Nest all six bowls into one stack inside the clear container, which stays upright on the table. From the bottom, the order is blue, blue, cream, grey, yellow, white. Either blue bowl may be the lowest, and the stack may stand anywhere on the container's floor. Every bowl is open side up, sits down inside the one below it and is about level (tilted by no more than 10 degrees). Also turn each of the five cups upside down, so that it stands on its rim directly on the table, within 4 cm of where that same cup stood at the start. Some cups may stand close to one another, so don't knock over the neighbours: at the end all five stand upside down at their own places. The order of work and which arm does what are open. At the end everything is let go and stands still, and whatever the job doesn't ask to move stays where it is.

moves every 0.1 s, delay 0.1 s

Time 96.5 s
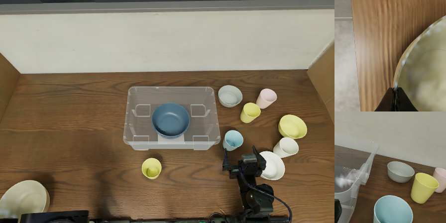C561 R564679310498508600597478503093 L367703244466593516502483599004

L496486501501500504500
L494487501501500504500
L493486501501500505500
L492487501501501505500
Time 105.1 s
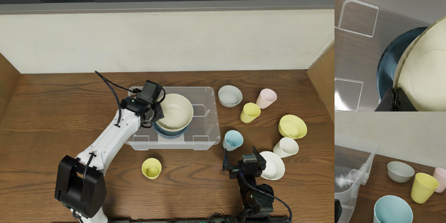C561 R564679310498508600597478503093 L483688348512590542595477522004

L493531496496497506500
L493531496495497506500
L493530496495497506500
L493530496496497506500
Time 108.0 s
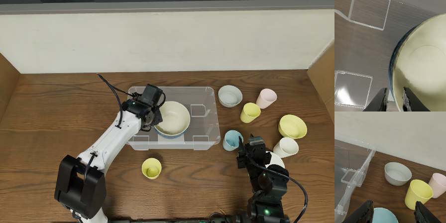C561 R567669319494523597596473512036 L481689345507592540596483524017

R496503530491486492500 L476462494513511500500
R499502532491488492500 L473468489512513501500
R502503534490488492500 L472470486512516502500
R503497537491487491500 L474474484512518502500
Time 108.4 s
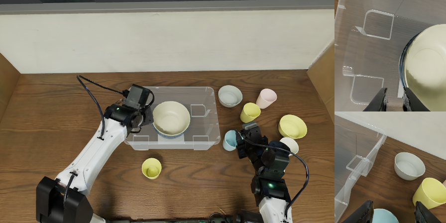C561 R567674329484539591592472528036 L473679342509587549597482515017

R503493536493488491500 L477478484510517502500
R503497536492487491500 L479476482511518503540
R503502537491486491500 L479474481512520503540
R504501535492487491500 L481476482511519503540
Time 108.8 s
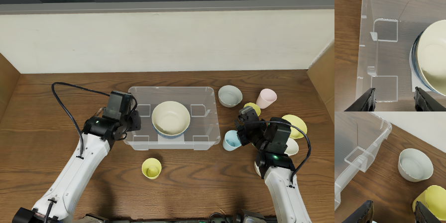C561 R568677341478553582586471542036 L464674336513582556599484501047

R504505535492487491500 L483474482512519502537
R504507536492486491500 L484475481512520503525
R503509535493487492500 L485476481511519502507
R503513534492486492500 L487475480511520503500
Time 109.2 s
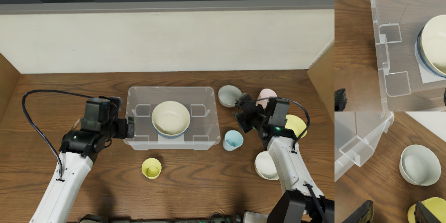C561 R570681352474566571579472555036 L456667331518576562598488486092

R503516535491486492500 L488476476511521503500
R503517536492486493500 L489478476511520503500
R503519534492487493500 L491477476511520503500
R502519531493488493500 L495479478510519503500
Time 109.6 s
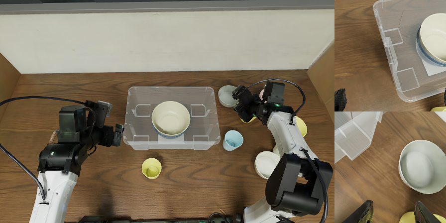C561 R572688362470576557570477567036 L449660324524571567596494472092

R501517529494488493500 L498481481509518502500
R499514523496490494500 L500481485509516502500
R497513519498492495500 L503484491507512501500
R496512514499494496500 L505485495506509500500
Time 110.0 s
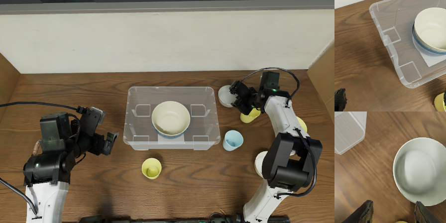C561 R574694370470582548563479575036 L446658319530568567592498461092

R495512511499495497500 L505487497505507499500
R495511508498496498500 L504487498505505499500
R495510507498496499500 L504487498505504499500
R495510508499496499500 L504487498504504499500
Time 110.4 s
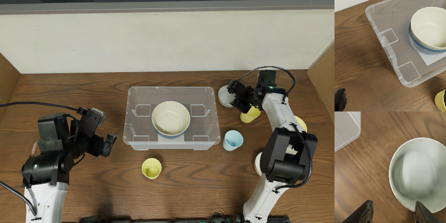C561 R574697373470584546560479577036 L446657318532567567590499457092

R494510508499496499500 L503489498504503499500
R494510507499496499500 L502490500503502499500
R494507506499497499500 L501492500
R495505505499497499500 L500494501
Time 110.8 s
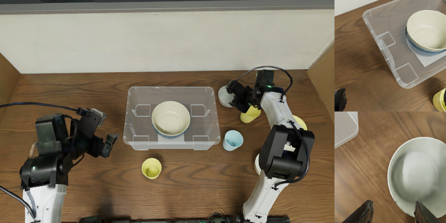C561 R573700375470584544559480578036 L447655318535565567589500454092

R495502504 L499498500
R495502503
R494503503
R494503503
